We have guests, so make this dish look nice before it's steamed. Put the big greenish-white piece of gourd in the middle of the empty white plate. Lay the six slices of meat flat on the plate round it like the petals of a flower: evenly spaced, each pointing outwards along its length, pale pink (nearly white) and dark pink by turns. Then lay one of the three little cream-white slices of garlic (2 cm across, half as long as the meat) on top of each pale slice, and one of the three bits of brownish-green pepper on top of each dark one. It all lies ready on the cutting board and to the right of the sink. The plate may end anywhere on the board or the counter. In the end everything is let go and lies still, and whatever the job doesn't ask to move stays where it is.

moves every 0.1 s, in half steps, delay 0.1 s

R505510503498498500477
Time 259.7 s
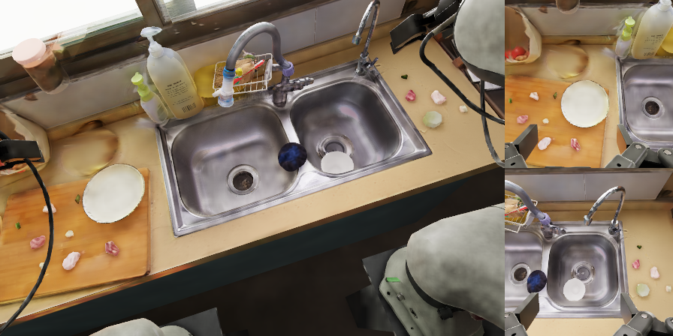C563 R559606360486588545596501527089e586557213 L386604309485588545596501529088e448558173

R511520505497494497477
R532554514492484492480
R546576522488478491490
R560600531484472490500
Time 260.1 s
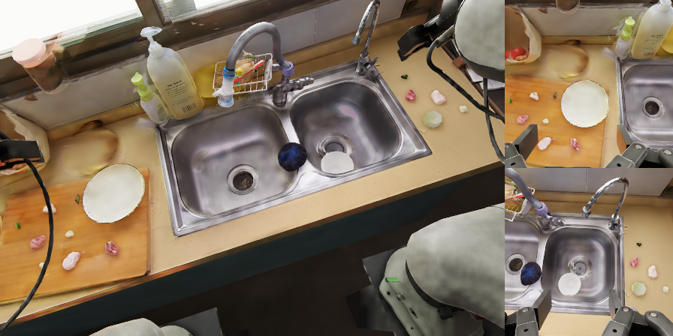C563 R563613361487591539594499535066e586554217 L386604309485588545596501529088e448558173

R562604534482466489500
R564608532482466491500
R566606535483468492500
R566606535487476493500
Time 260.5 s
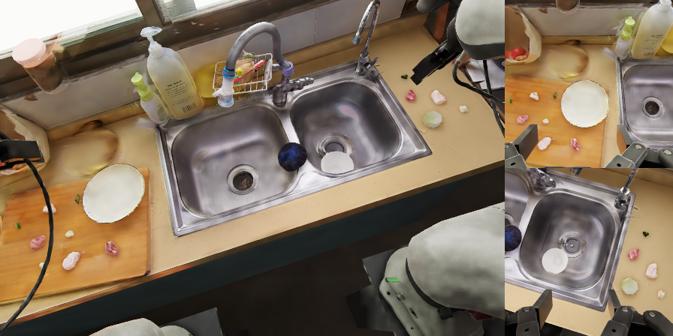C563 R577636366486596523582498557065e588541237 L386604309485588545596501529088e448558173

R564606534491482496500
R564606534496488499500
R564608534
R562608534
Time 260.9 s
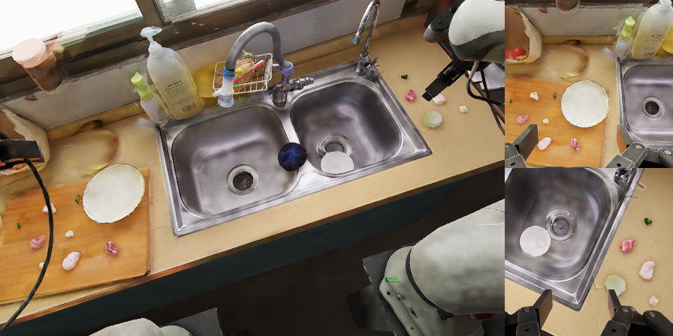C563 R591659373487598516575500566065e587534263 L386604309485588545596501529088e448558173

R560610533
R543590527
R526558521e418516610
R522558518e416530607
